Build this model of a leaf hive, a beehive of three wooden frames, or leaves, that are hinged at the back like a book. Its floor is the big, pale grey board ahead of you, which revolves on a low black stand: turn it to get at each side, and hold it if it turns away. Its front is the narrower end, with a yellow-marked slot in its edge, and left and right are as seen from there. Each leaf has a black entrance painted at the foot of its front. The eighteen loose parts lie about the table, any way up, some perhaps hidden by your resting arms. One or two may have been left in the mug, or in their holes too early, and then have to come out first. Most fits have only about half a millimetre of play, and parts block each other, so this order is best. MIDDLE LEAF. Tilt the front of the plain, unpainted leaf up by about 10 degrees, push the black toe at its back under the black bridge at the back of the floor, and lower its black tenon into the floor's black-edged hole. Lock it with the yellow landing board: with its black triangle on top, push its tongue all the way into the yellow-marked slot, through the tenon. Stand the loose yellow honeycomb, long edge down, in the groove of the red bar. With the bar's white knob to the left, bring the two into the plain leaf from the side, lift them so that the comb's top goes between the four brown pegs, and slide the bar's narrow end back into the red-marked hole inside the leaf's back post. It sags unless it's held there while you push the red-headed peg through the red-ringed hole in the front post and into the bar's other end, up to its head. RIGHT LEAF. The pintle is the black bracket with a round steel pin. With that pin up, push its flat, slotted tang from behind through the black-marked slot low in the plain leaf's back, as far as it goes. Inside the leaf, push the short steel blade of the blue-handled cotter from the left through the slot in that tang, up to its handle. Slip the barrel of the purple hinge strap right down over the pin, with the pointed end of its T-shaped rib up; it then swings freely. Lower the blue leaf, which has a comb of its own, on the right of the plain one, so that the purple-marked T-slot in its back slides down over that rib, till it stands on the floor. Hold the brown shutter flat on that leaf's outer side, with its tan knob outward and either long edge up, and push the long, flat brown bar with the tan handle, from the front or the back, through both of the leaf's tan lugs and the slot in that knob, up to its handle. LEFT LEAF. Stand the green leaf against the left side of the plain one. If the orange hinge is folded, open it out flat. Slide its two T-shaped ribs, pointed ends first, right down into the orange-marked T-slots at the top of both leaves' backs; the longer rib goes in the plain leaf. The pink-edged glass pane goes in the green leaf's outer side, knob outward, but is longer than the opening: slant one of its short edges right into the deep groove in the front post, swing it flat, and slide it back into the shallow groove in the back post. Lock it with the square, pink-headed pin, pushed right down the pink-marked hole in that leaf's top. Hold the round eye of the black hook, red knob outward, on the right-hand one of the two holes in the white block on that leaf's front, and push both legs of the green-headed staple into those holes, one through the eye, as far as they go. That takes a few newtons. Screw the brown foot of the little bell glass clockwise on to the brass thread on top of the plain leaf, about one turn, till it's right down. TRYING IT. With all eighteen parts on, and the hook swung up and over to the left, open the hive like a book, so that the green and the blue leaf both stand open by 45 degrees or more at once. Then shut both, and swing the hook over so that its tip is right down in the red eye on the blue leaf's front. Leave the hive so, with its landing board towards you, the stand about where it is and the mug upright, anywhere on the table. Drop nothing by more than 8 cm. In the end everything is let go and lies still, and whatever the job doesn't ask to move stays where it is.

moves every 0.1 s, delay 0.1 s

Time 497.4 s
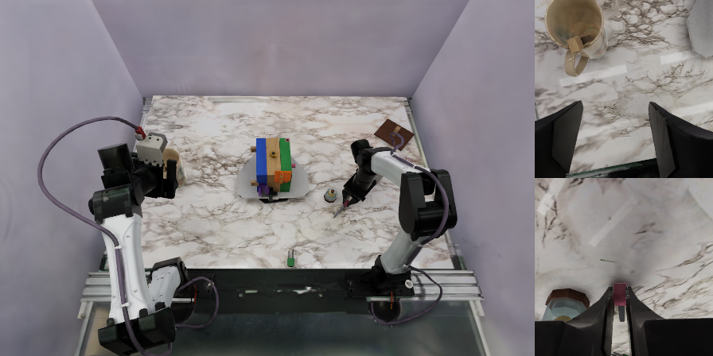C560 R573739361502600502572500431012 L431681350512567574598501482067

R500500500500500500489
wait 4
R500491500
R500483499
R502469504504500501490
R503456510508500502490
R501446524516498505490
R499444534522497508490
R493450539523493511490
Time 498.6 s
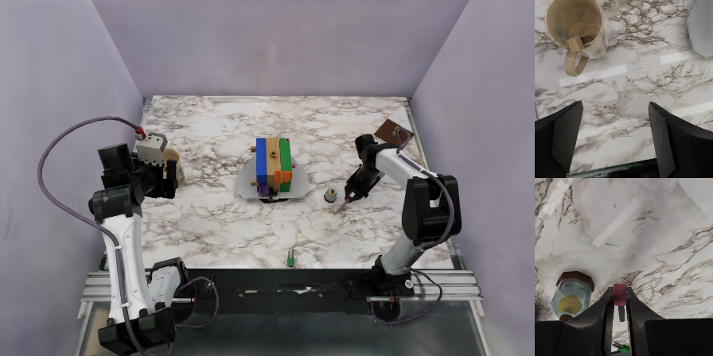C560 R574729364499599511572508432012 L431681350512567574598501482067

R488456542524491512490
R481458547525488513490
R477458551527487514490
R475454552529485514490
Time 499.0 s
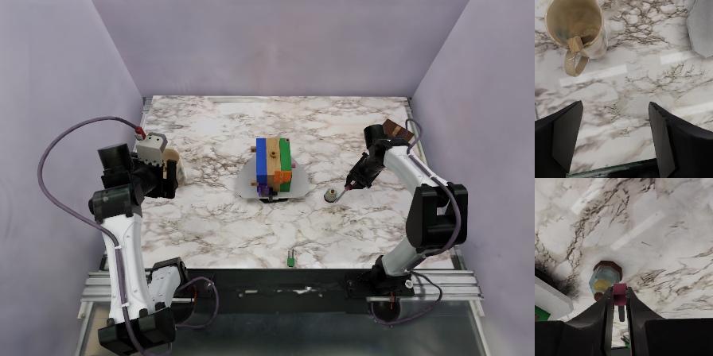C560 R570722373487596525576526440012 L431681350512567574598501482067

R475451553530485514490
R475449552531484513490
R475447551531483512490
R475446549531483512490
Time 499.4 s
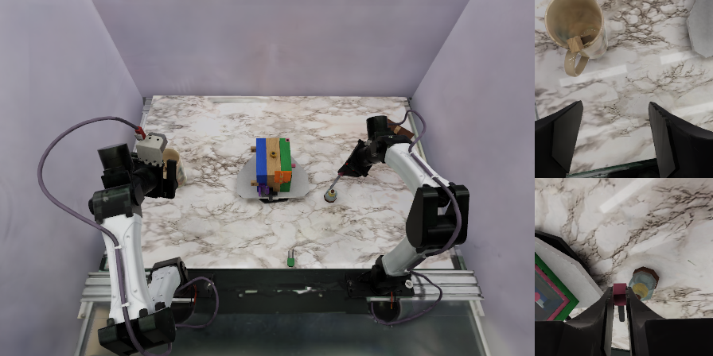C560 R564714383472587541578545457012 L431681350512567574598501482067

R475445547531482511490
R474446543531482511490
R475447541531482510490
R474447538531481509490
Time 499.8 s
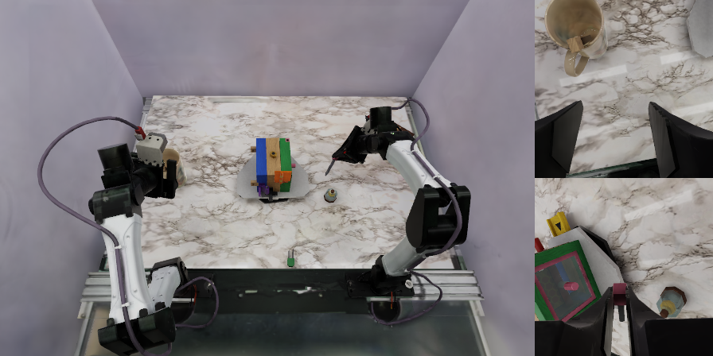C560 R558704393457573553578560480012 L431681350512567574598501482067

R474447537531481509490
R474445535532480508490
R474444532532480508490
R474444528532479507490
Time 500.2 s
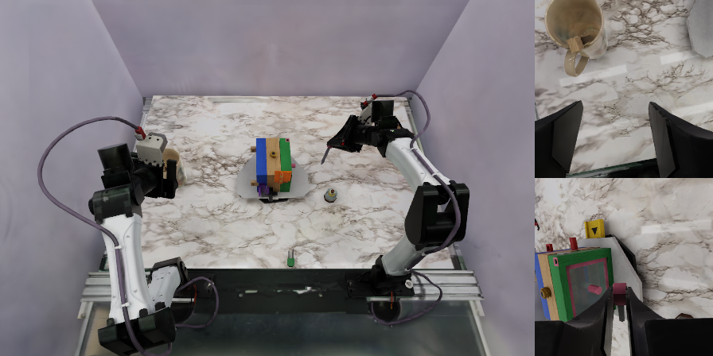C560 R552696400444558559574567505012 L431681350512567574598501482067

R474444525532479506490
R473445521532478506490
R473446518533478505490
R472446514533478505490
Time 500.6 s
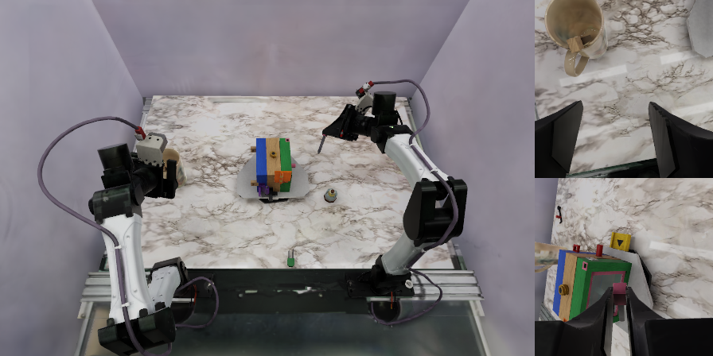C560 R547688405431543559568567530012 L431681350512567574598501482067

R472446511533478504490
R472447509533478504490
R473449507533478504490
R474452504533478503490
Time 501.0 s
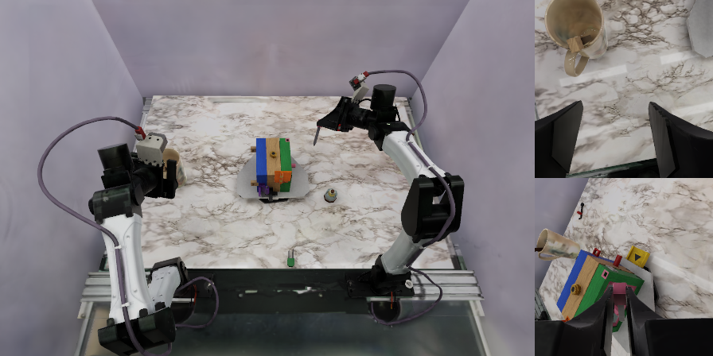C560 R541680407420528554558560555012 L431681350512567574598501482067

R475454501533478503490
R474457499533477502490
R473460497533477502490
R473464495532476502490
